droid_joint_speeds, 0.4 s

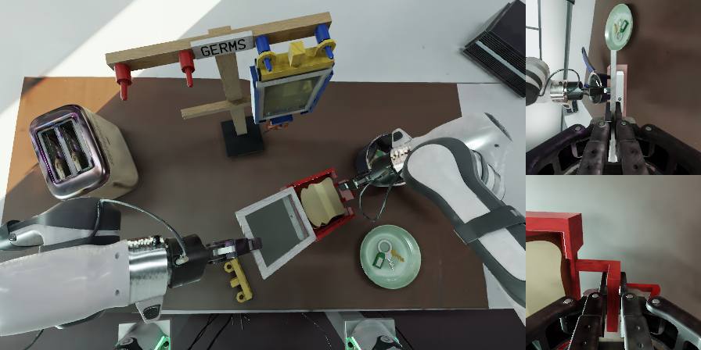R joints 5 12 -3 -112 32 109 -36, 536 -255 109, -23 49 -84, 35 -76 -54, 12. L joints -122 -79 68 -137 59 139 89, 400 10 307, 9 -82 -56, -22 53 -82, 6. Camera 470 4 763, 15 -2 -99, 0 -100 2

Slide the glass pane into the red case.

[0.00, 0.00, 0.00, 0.00, 0.00, 0.01, 0.00, 1.00, -0.04, -0.03, 0.02, 0.04, -0.01, -0.04, 0.02, 1.00]
